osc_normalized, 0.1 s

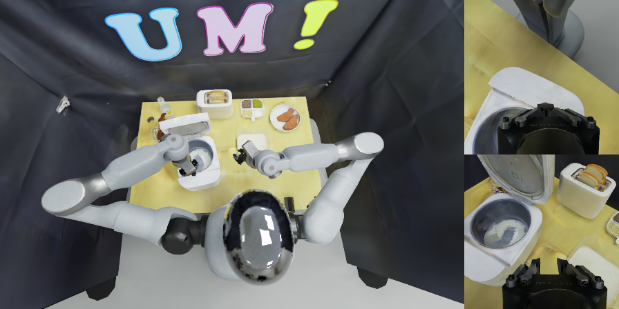R 357 24 287, 45 37 -81, 64 -77 0, 29. L 258 232 247, -12 -9 -99, -60 80 0, 0. Camera 12 42 1250, 33 0 -94, -3 -100 -1

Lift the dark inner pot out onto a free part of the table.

[0.015, 0.023, -0.008, 0.000, 0.000, 0.000, 0.45, 0.019, 0.028, -0.008, 0.013, -0.011, -0.010, 0.71]
